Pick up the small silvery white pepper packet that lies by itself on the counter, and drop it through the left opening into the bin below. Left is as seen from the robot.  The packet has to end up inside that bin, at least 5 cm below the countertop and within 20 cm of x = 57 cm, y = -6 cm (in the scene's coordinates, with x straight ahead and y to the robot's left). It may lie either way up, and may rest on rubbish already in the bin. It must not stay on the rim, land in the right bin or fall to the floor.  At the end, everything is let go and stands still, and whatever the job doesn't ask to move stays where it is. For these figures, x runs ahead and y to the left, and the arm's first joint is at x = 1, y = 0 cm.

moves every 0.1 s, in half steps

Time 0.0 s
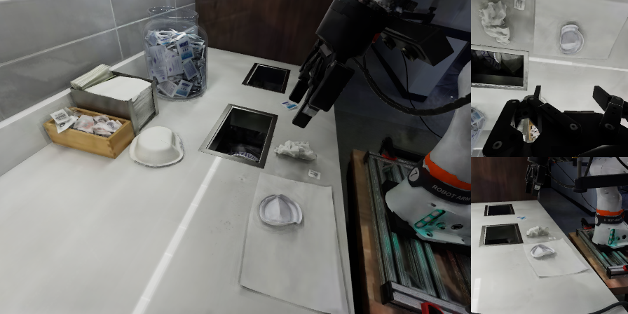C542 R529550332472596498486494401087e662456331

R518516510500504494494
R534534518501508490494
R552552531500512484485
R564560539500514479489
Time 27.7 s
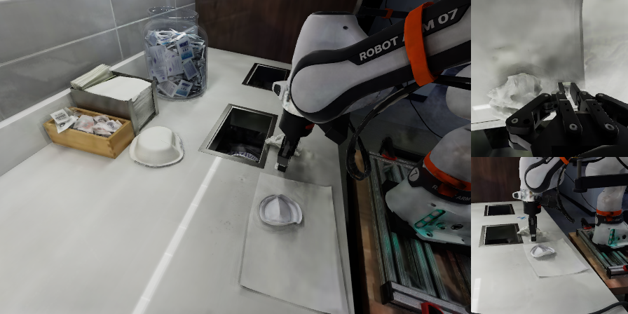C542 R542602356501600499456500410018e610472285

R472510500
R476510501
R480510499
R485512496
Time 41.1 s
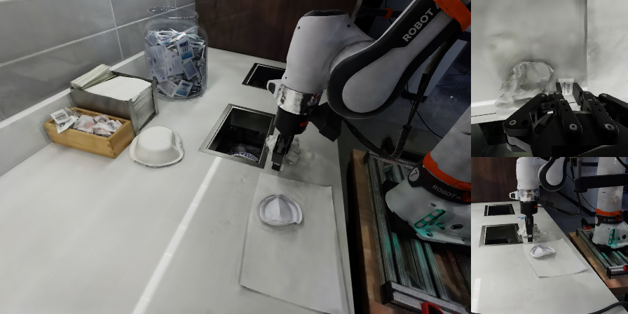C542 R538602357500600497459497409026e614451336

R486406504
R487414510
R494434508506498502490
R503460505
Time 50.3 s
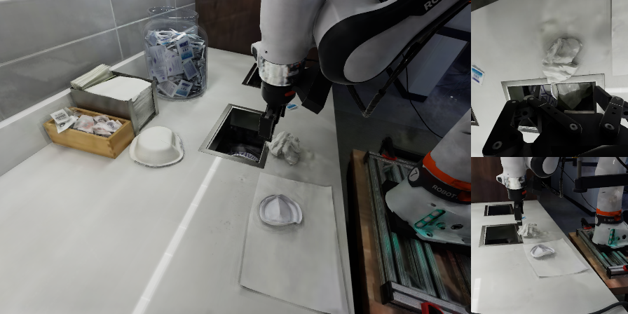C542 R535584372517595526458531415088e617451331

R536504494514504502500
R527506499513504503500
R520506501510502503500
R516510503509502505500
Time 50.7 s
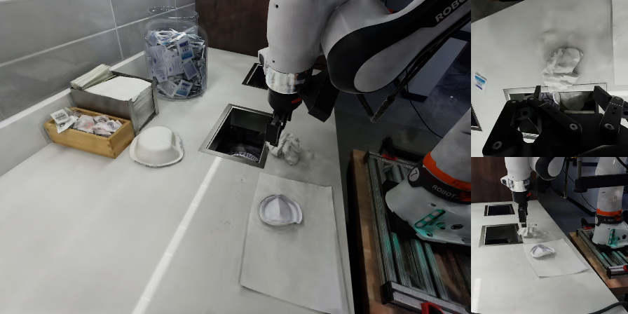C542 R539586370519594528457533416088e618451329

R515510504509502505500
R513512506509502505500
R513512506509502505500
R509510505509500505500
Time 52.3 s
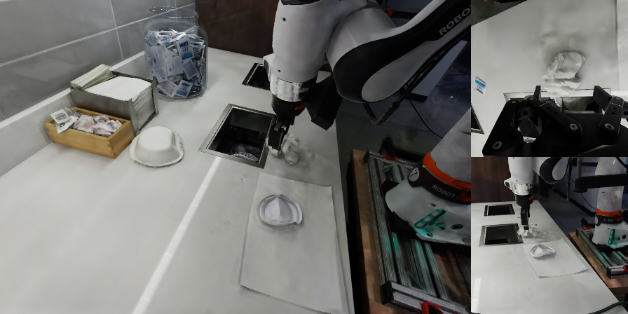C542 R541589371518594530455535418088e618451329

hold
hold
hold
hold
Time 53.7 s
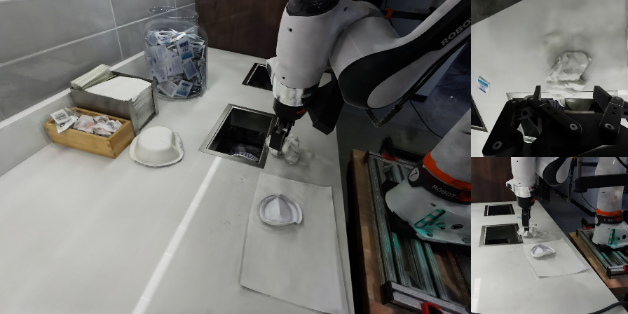C542 R542591373517593533455537419088e618451330

R499526504
R499528504
R499530504
R499528504
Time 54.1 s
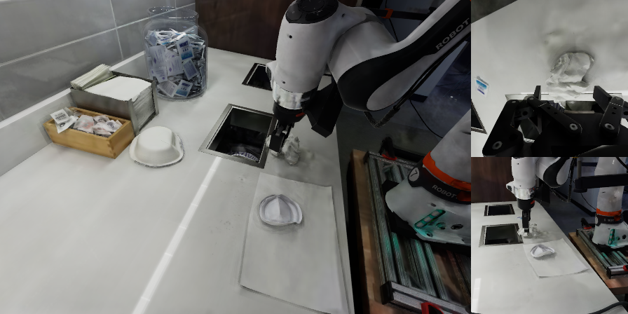C542 R543593374517593533455537419088e616451332

R499528504
R499528504
R497524503
R497524503
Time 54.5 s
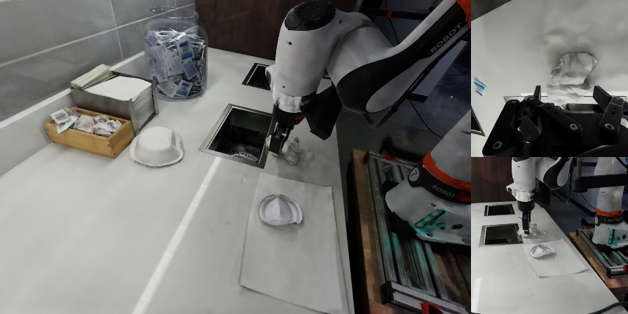C542 R543595374517593533455537419088e615451335

R497524503
R497524503
R499524502
R497520500
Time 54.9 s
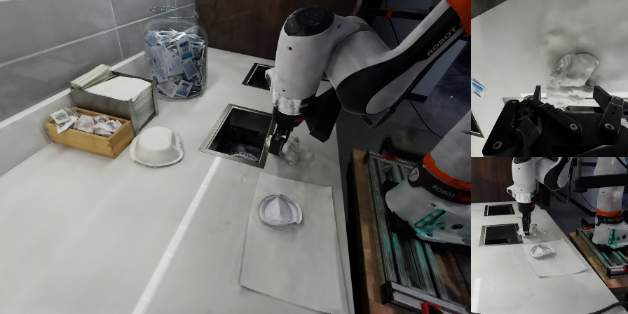C542 R544597375517593533455537419088e613451337

R497516500
R496512499494500500493
R494510500496500499493
R496510502496500499495
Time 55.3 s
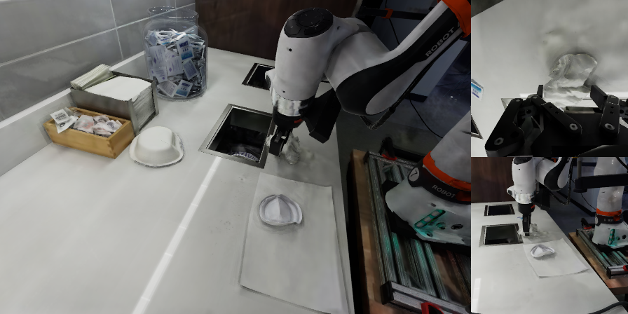C542 R544598375517593533455537418080e613451338

R497510500
R497510500
R497510500
R497510500
R497510500
R497510500
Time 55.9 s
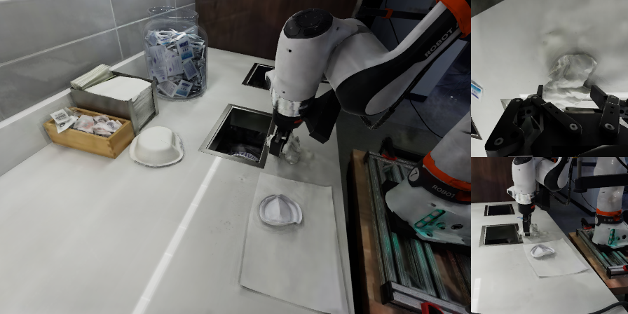C542 R544598375517593532455536418080e612451338

R494506500
R494502500497500500493
R493500499497500500493
R494500500500500500494
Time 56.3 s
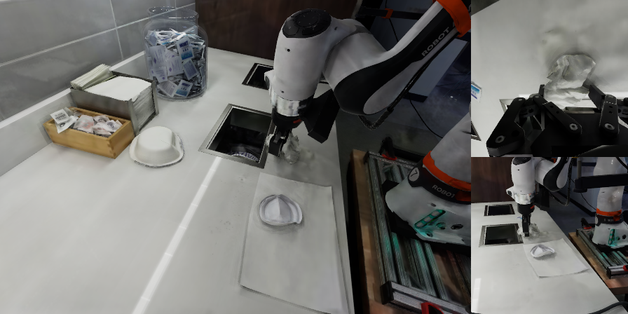C542 R543598375517593532455536418076e612451339

hold
R501504498
R503506497
R503506497
R503506497
R503506497
R503506497
R503506497
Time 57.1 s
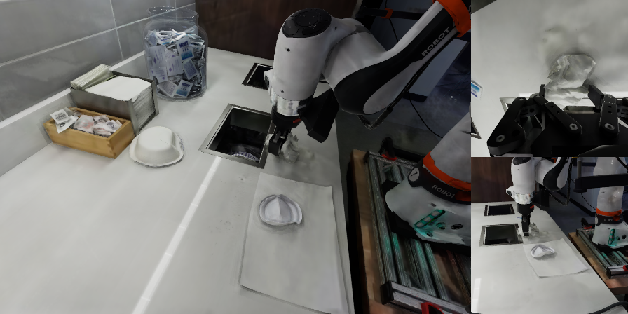C542 R543598375516593532455536418074e612451339

R503506497498502499460
R503506497498502499460
R503506497497502497460
R505506497497502497460
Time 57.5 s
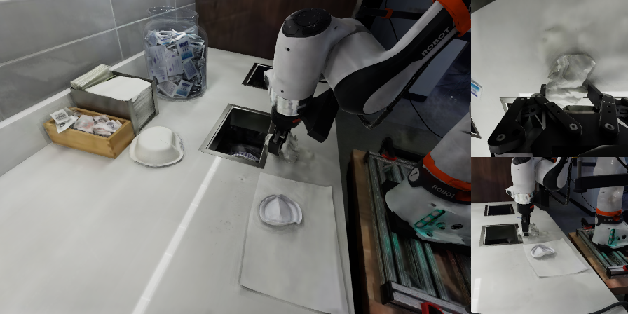C542 R543598375516593532455536418072e612451339

R505506497497502497460
R505506497497502497460
R505506497
R505506497
R505506497
R505506497
R505506497
R505506497
R505506497
R505506497
R505506497
R505506497
R505506497
R505506497
R504490498
R503474500
R505474497485496503490
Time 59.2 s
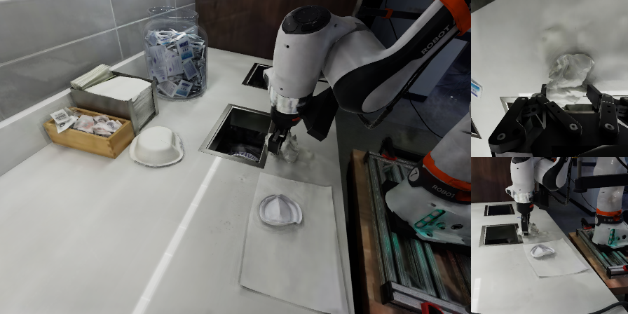C542 R542597375516594531455535418066e613451338

R512478492475488508460
R519488487466482513460
R522492487463478516460
R524496481460476519460
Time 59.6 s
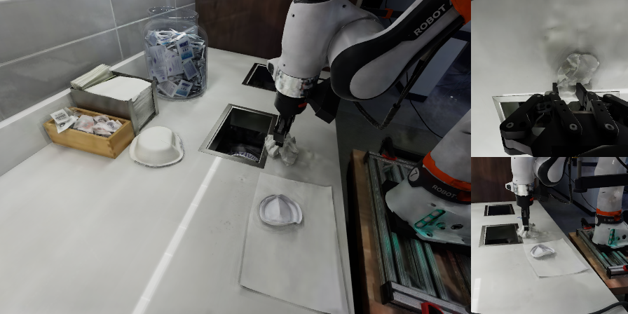C542 R542594375508598516459518410034e617451334

R526500475460476519463
R528502474460476519469
R534508472460476516476
R534510472457476516479
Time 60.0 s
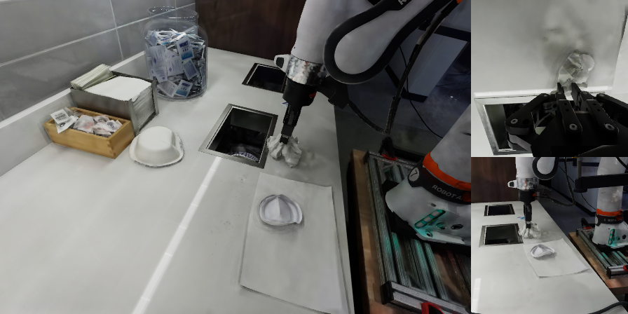C542 R544593374499600499467499406020e622450333

R531508469457474516479
R530504465456474515479
R527502462453474515490
R518498463453474518490
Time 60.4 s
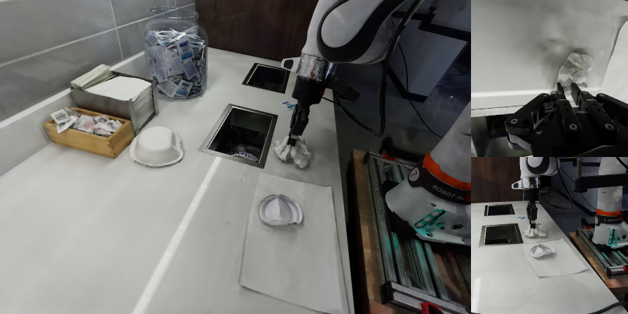C542 R549594372491597477480476405020e623450337

R510494467452474520490
R502492470454476521490
R494488474452476522490
R487492481465482517490
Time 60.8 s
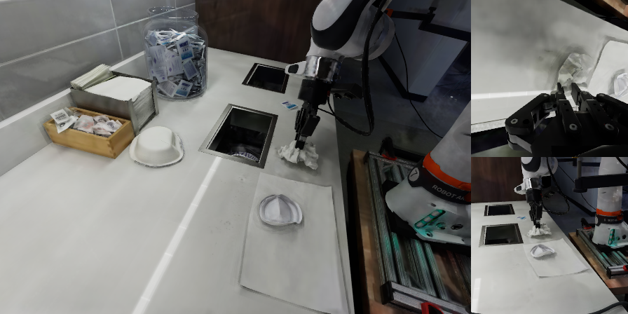C542 R553595369488589457493456410020e622450342

R483498489476490513490
R481500492485494508490
R481500489489496507490
R481496489491498508490
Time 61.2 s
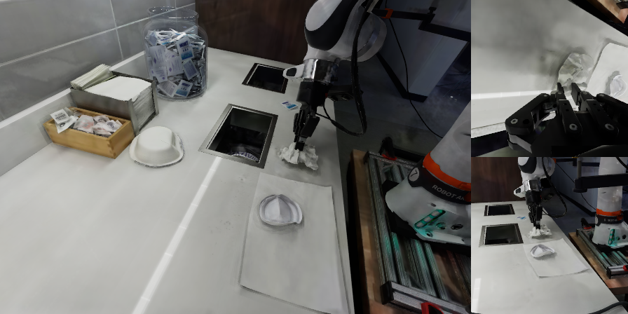C542 R553596369488587452497452412020e619451345

R482496490492498506490
R485496490492500506490
R485496490492500506490
R485494490492498506540
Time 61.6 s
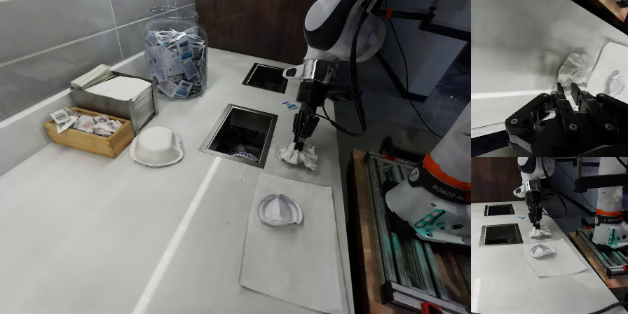C542 R553596369487587452497451413020e619451345

R485494490492498506540
R486494491493498505540
R485494493493500505540
R484492491493500505540
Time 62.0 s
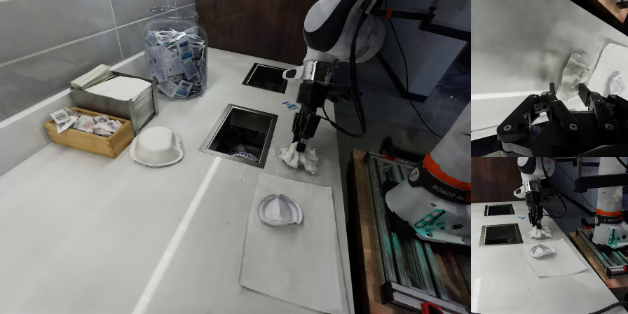C542 R553597368488587451497451413050e618451346

R482490493495500506533
R500500500500500500524
R500500500500500500516
R500500500500500500507
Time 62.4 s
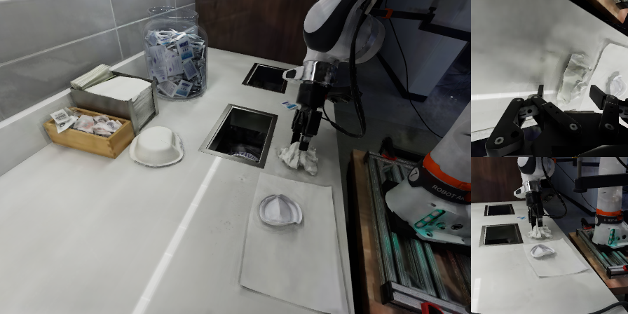C542 R553597368488587451497451413079e618451346

hold
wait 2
R499484502514504496509
R499472504531508492509
R497454495542512488507
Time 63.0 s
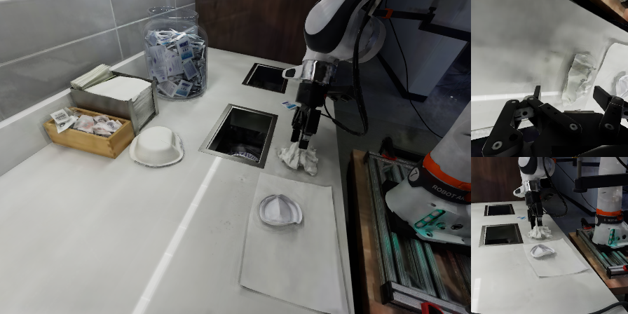C542 R553597371491590458493457410088e620450344

R497438479549514489500
R500436466550514490500
R505440463552514491500
R508452462553516490500
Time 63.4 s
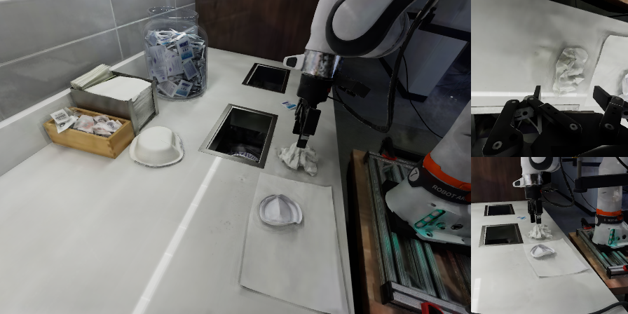C542 R551590367496598481485480403088e630450331

R508464462553516490500
R507480467553516490500
R506490474550516490500
R510496488538512493500
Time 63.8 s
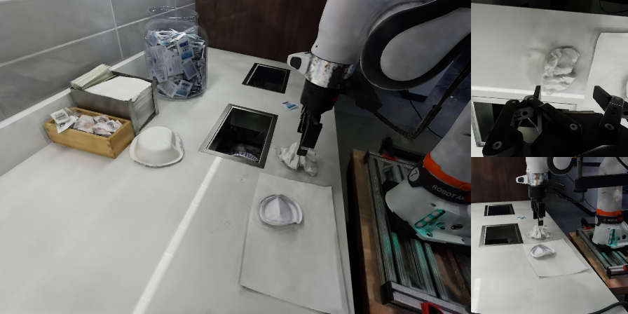C542 R550587360501600506479506402088e636452318

R510502498534512494500
R509506505532512493500
R506510505533512492500
R505508504524508494500
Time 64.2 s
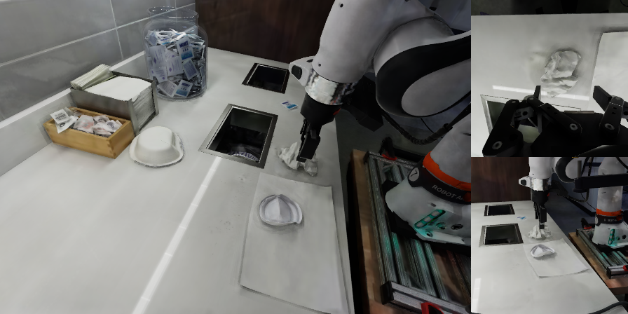C542 R551588359505598519475520405088e636453313

R502506504526510494500
R499506507533512492500
R498506509531510492500
R499502504521508494500
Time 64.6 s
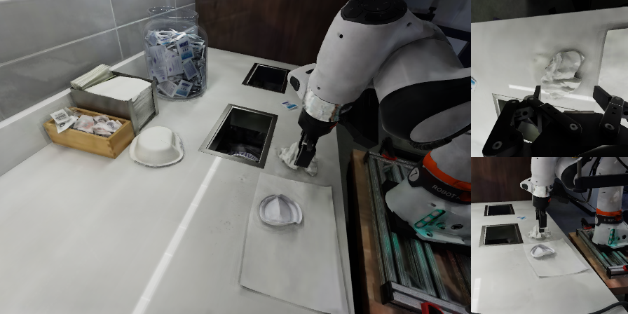C542 R551590359509594534472535411088e633455308

R499498504510506495500e489510475
R500494506505504497500
R502494507504504495500
R503492505
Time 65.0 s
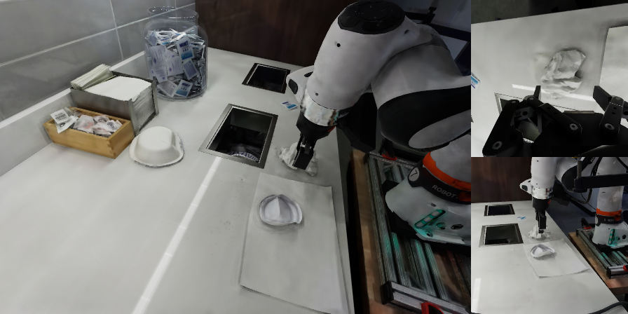C542 R550591359510593536471538412088e631456306

R503492503
R504492501
R504492501
R504494501
R506494502
R506494502
R506492502
R504492501
R504492501
R504492501
R506492502
R506494502
R506494502
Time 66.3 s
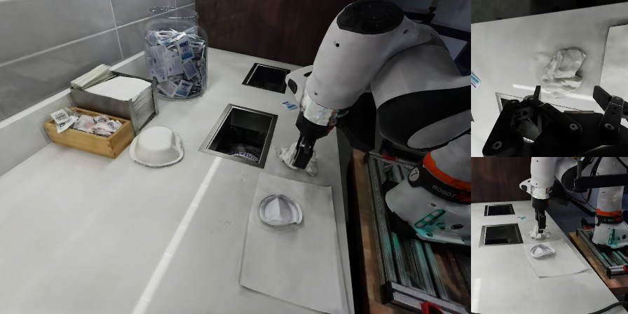C542 R550590359510593537471538412088e631456306

R506494500
R506494500
R506494500
R506494500
R506494500
R504496498
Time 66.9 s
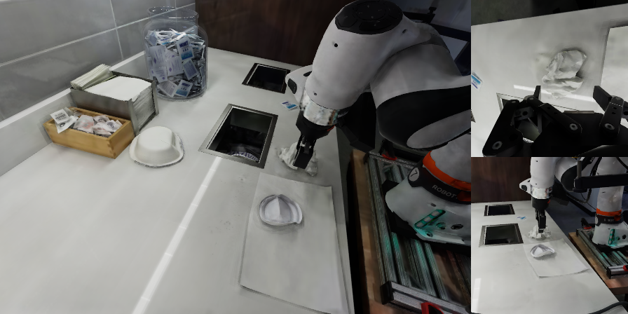C542 R551590359512592537471539413088e631456305

R503496500
hold
hold
hold
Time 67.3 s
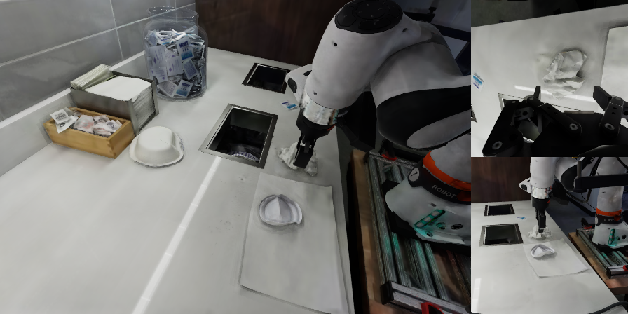C542 R551589360512592538471539413088e631456305

hold
hold
R503508503
R505516507
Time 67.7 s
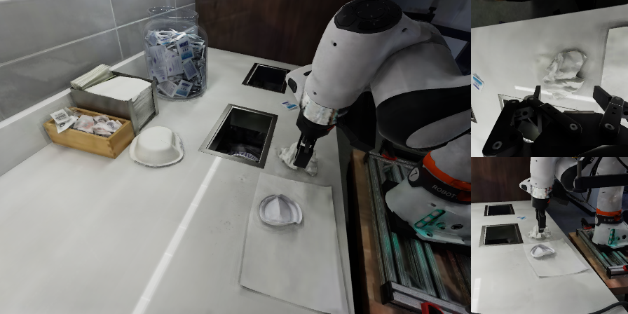C542 R551590359512592537470539413088e631456304

R505522510
R504528511
R502534510
R501538508
